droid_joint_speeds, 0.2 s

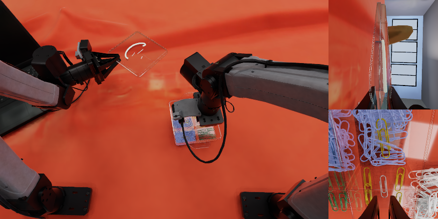R joints 38 106 67 -52 0 -61, 249 -117 37, -1 -1 -100, 99 16 -1, 13. L joints 0 117 41 66 56 -82, 422 171 114, 55 -83 -10, 6 -8 100, 14. Camera 50 -4 565, 39 2 -92, 3 -100 -1

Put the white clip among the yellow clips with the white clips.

[0.00, 0.04, -0.06, 0.11, 0.00, 0.00, 0.86, 0.00, 0.00, 0.00, 0.00, 0.00, 0.00, 0.92]
